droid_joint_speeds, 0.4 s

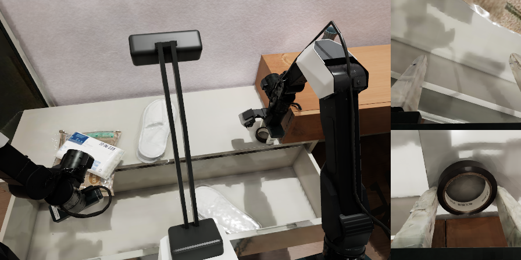R joints -3 99 -70 22 4 -89, 373 -339 299, 9 6 -99, 99 -6 9, 63. L joints -31 79 -20 -11 26 -41, 220 267 321, 25 8 -96, 33 -95 0, 90. Camera -119 29 987, 63 -14 -77, -22 -97 0

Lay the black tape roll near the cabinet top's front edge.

[0.01, 0.00, 0.01, -0.02, -0.01, 0.01, 0.21, 0.00, 0.00, 0.00, 0.00, 0.00, 0.00, 0.11]
